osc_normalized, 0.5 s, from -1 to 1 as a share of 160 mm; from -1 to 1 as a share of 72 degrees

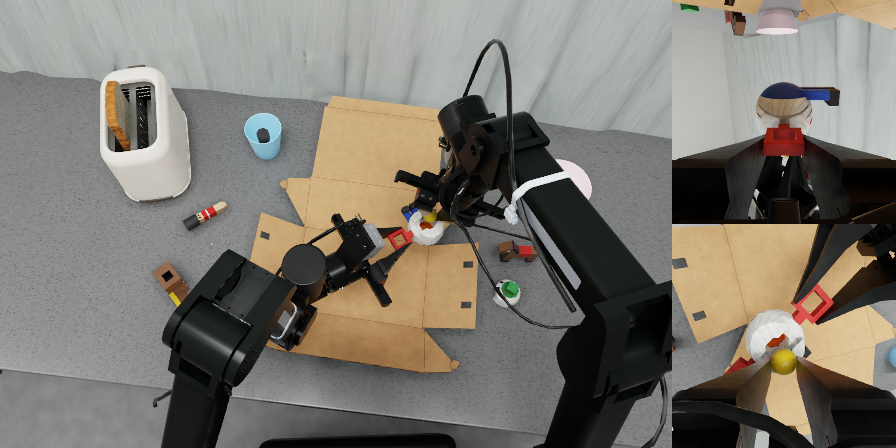R 393 -113 219, 7 20 -98, 30 93 21, 21. L 366 -65 181, 46 -88 -5, 89 46 1, 29. Camera 60 52 956, 40 -2 -92, -2 -100 1

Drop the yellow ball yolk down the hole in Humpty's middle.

[-0.001, -0.001, -0.001, 0.000, -0.004, 0.001, 0.25, 0.000, 0.000, 0.000, 0.000, 0.002, 0.001, 1.00]
